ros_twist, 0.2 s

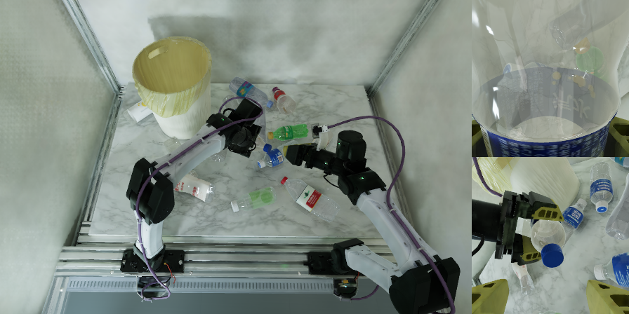R 296 -128 242, 56 74 -38, 45 -65 -61, 56. L 366 -14 165, 36 -36 -86, 80 -36 48, 53. Camera -119 47 953, 48 -1 -88, 1 -100 1

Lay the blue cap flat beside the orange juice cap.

right_twist: {linear: {x: 0.001, y: -0.002, z: 0.001}, angular: {x: 0.00, y: 0.00, z: 0.00}}
right_gripper: {position: 0.056}
left_twist: {linear: {x: -0.002, y: 0.001, z: -0.002}, angular: {x: 0.01, y: -0.01, z: -0.01}}
left_gripper: {position: 0.013}
